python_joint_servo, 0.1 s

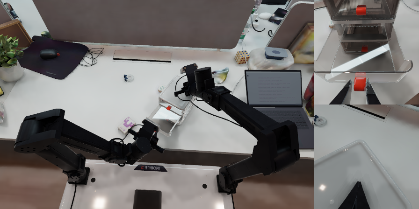R joints 25 83 58 -14 0 -1, 389 -127 168, 70 33 -64, 43 -90 1, 0. L joints -79 85 25 25 -45 -22, 187 2 84, 79 -44 -43, -49 -87 -1, 15. Camera -164 -14 828, 55 1 -83, 5 -100 2
right.servo_j([0.432, 1.446, 1.018, -0.237, 0.002, -0.020])
right.gripper.move(0.000)
left.servo_j([-1.377, 1.478, 0.443, 0.442, -0.783, -0.387])
left.gripper.move(0.015)

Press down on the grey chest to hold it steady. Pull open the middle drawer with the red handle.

right.servo_j([0.436, 1.452, 1.025, -0.265, 0.010, -0.013])
left.servo_j([-1.407, 1.442, 0.427, 0.388, -0.793, -0.421])
left.gripper.move(0.000)
